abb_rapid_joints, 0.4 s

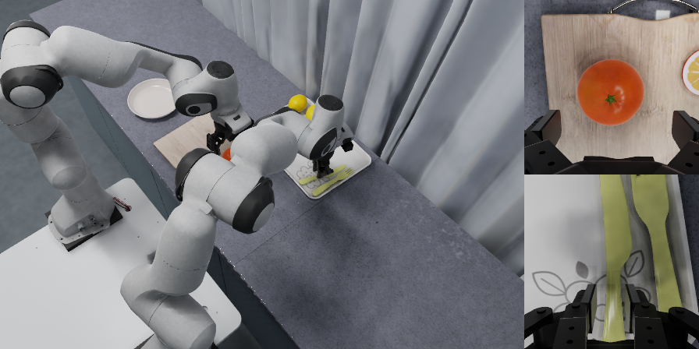R joints 11 28 3 -103 -2 131 -14, 635 -140 39, 0 0 -100, -29 -96 0, 23. L joints -7 -5 -18 -137 -2 133 20, 442 82 114, 1 0 -100, -100 -1 -1, 85. Camera -25 -664 1265, 35 43 -83, 78 -63 0
T_ROB_R: MoveAbsJ [10.8,27.5,2.8,-103.3,-1.7,131.0,-14.0], vmax, fine, tool0;
T_ROB_R: g_MoveTo 23.1;
T_ROB_L: MoveAbsJ [-7.1,-4.6,-17.8,-136.7,-1.6,132.7,20.3], vmax, fine, tool0;
T_ROB_L: g_MoveTo 84.8;

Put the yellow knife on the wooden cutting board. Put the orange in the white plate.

T_ROB_R: g_MoveTo 23.4;
T_ROB_L: MoveAbsJ [-7.0,-3.3,-17.7,-135.4,-1.6,132.4,20.9], vmax, fine, tool0;
T_ROB_L: g_MoveTo 85.0;
